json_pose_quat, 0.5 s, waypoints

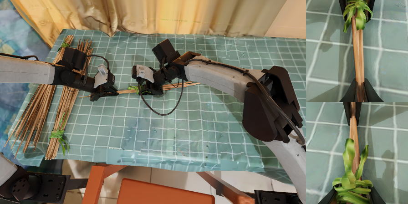R 371 93 14, -14 75 -65, 99 17 -2, 29. L 355 197 14, 10 -74 -66, -99 -15 2, 7. Camera 54 3 557, 44 6 -90, 7 -100 -3
{"right": {"position": [0.371, 0.093, 0.014], "rotation": [0.325, -0.588, -0.691, -0.266], "gripper": 0.029}, "left": {"position": [0.355, 0.197, 0.014], "rotation": [0.275, 0.694, -0.590, 0.308], "gripper": 0.007}}

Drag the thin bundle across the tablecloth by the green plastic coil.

{"right": {"position": [0.373, 0.088, 0.017], "rotation": [0.324, -0.586, -0.692, -0.270], "gripper": 0.018}, "left": {"position": [0.354, 0.198, 0.017], "rotation": [0.280, 0.694, -0.588, 0.308], "gripper": 0.000}}
